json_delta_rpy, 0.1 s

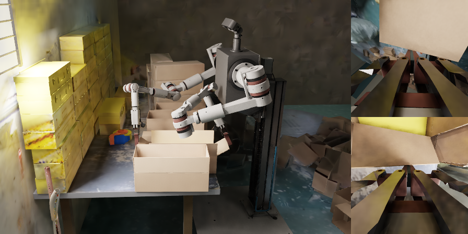R 559 71 146, 0 33 -94, 10 94 33, 0. L 43 122 152, -41 36 -84, -11 -93 -34, 0. Camera 524 1775 922, -10 -93 -34, -99 11 0

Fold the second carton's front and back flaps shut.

{"right": {"position": {"x": -14.5, "y": 0.7, "z": 9.8}, "rotation": {"roll": 0.0, "pitch": 0.3, "yaw": 0.2}}, "left": {"position": {"x": 12.1, "y": -2.4, "z": 9.4}, "rotation": {"roll": -1.1, "pitch": -2.3, "yaw": -1.0}}}
